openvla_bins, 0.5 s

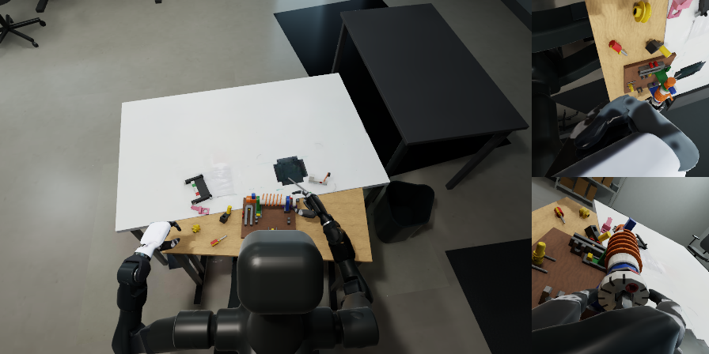R 118 103 1321, -96 -1 28, 2 -100 3, 51, tips -23 97 167, -25 167 181, -27 98 112, -47 103 114, -64 103 107. L -315 210 1135, 72 22 66, 5 -96 26, 25, tips 47 110 158, 49 159 162, 42 111 103, 62 113 95, 77 117 89. Camera 1272, 0 -52 -85

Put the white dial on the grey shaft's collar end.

123 128 128 128 128 128 7 128 128 128 128 128 128 128 128 128 128 128 128 128 128 128 128 128 128 128 128 128 106 128 128 128 128 128 128 128 128 128 128 128 128 128 128 128
